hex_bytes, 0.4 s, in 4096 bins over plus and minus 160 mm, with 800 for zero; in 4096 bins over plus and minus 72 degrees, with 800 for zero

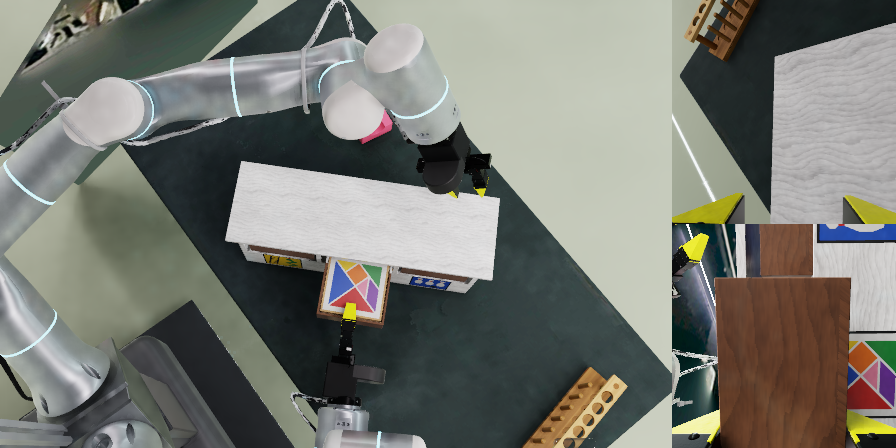R 26 1418 241, 14 0 99, -1 100 0, 46. L 249 1281 451, 44 84 -33, -86 50 13, 43. Camera 1533, 0 96 29, 100 0 0

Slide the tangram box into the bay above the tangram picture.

814810B13800800800FFF800800800800800800817
